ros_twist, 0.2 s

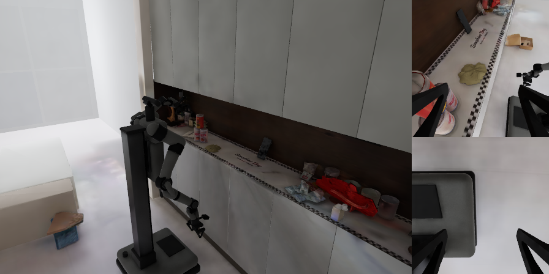R 180 -271 -429, 8 0 -100, 0 -100 0, 89. L 493 249 273, 21 -88 -42, -97 -23 0, 90. Base. Camera -736 -1511 849, 59 73 -34, 78 -63 0

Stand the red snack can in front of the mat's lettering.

right_twist: {linear: {x: 0.000, y: 0.000, z: 0.000}, angular: {x: 0.00, y: 0.00, z: 0.00}}
right_gripper: {position: 0.089}
left_twist: {linear: {x: 0.000, y: 0.000, z: 0.000}, angular: {x: 0.00, y: 0.00, z: 0.00}}
left_gripper: {position: 0.089}
cmd_vel: {linear: {x: 0.046, y: 0.020}, angular: {z: 0.02}}
